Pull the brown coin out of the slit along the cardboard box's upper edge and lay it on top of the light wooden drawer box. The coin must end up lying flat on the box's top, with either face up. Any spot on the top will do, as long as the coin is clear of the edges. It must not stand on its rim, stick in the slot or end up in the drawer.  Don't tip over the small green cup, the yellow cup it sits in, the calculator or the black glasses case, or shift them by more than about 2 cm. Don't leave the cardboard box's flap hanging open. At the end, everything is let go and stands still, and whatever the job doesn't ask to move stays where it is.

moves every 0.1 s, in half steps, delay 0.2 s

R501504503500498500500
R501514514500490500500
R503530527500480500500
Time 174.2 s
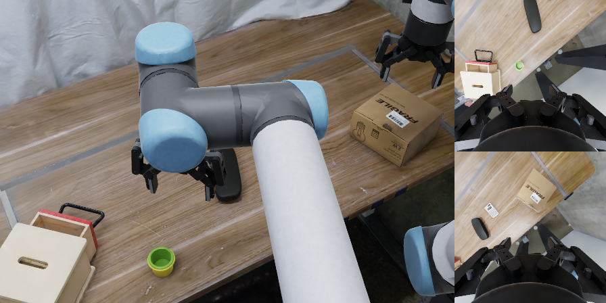C547 R585677460499600503598502481085 L479683396502600498598498482085

R502548540498470499500
R504564549498462499500
R505576554497454498500
R510586557497448498500
R511594555497444498500
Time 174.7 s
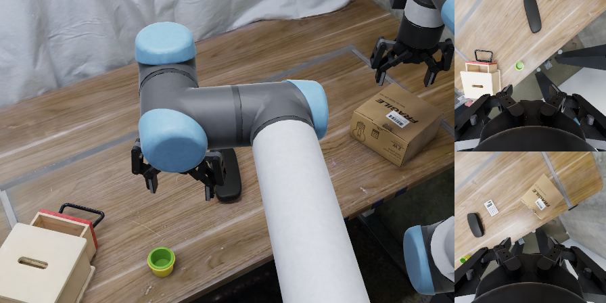C547 R585685468499600503600501501085 L479683396502600498598498482085

R513598552498444499500
R514598543498444499500
R515594537497446498500
R513590529497450498500
R514580524497456498500
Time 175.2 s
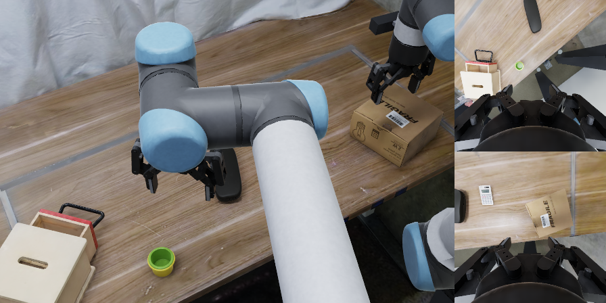C547 R587705480499600502590500544085 L479683396502600498598498482085

R511568516498462499500
R510552511498472499500
R508536502498482499500
R505518499498494499500
R502508497
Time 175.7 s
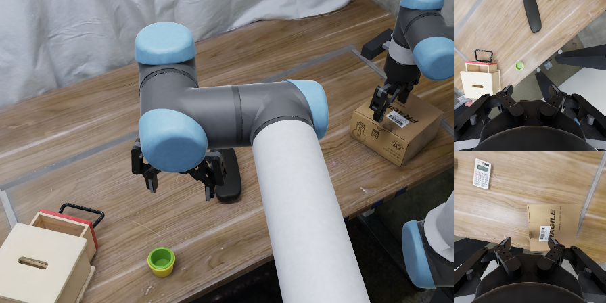C547 R590720485500600501572499569085 L479683396502600498598498482085

R502506497
R502506497
R502504497
R500504496
R500504496
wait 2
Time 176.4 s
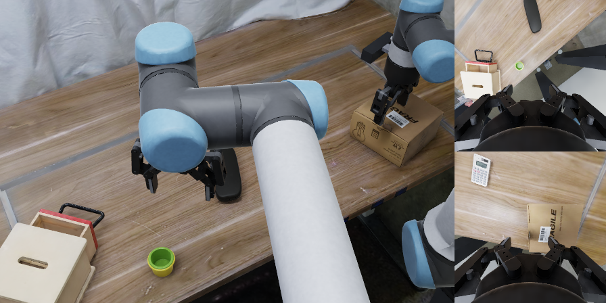C547 R590721485500600500571500570085 L479683396502600498598498482085

hold
hold
R500506500500500500460
R500512500500500500460
R500516500500498500460
R500514500500498500460
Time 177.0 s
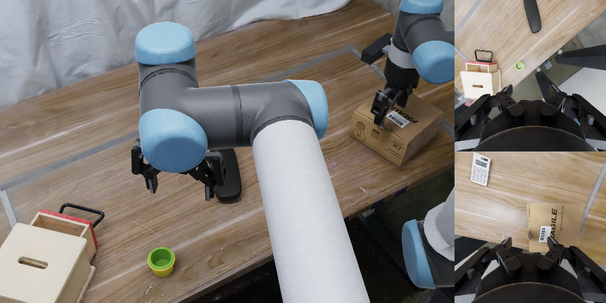C547 R590722485500600500571500570074 L479683396502600498598498482085

R500512500500500500467
R500510500500500500478
R500510500500500500493
R502510501
R502508501
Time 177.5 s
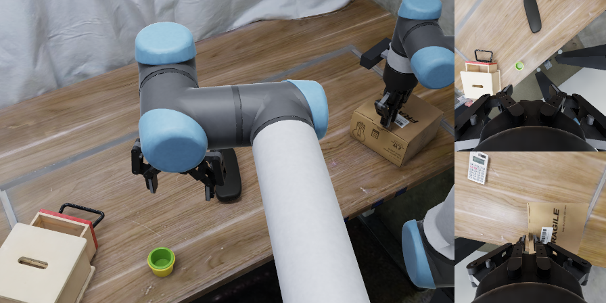C547 R590725485500600500571500571018 L479683396502600498598498482085

R500508500
R500506500
R500506500
R500506500
R500506500
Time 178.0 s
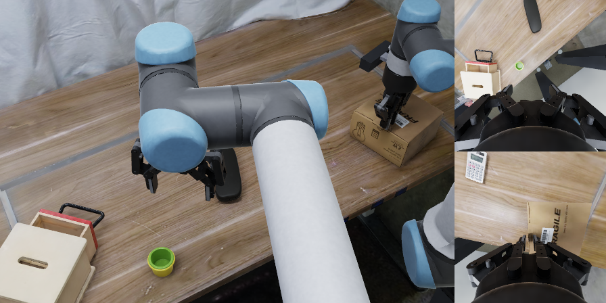C547 R590727485500600500571500571018 L479683396502600498598498482085

R500506500
R502506501
R500506500
R500506500
R500506500
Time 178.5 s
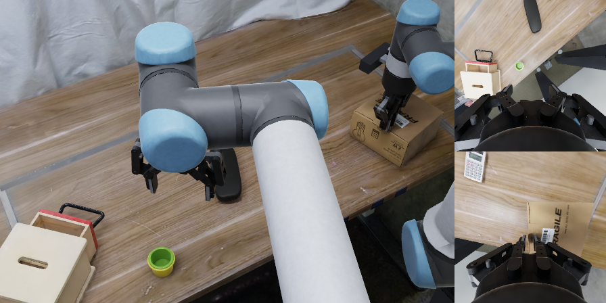C547 R590728485500600500571500571018 L479683396502600498598498482085

R500506500
R500504500
hold
hold
hold
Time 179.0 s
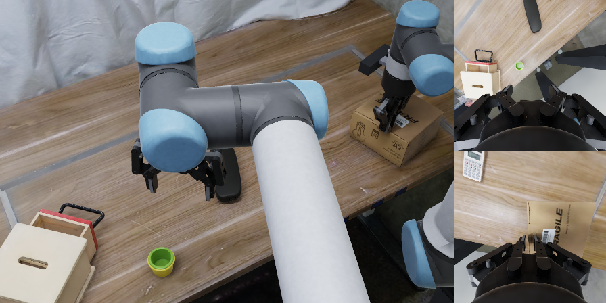C547 R590729485500600500571500571018 L479683396502600498598498482085

hold
R500502500500500500482
R500500500500500500482
R500500500500500500484
hold
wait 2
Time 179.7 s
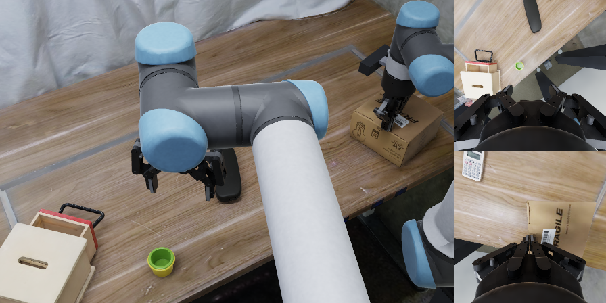C547 R590729485500600500571500571003 L479683396502600498598498482085

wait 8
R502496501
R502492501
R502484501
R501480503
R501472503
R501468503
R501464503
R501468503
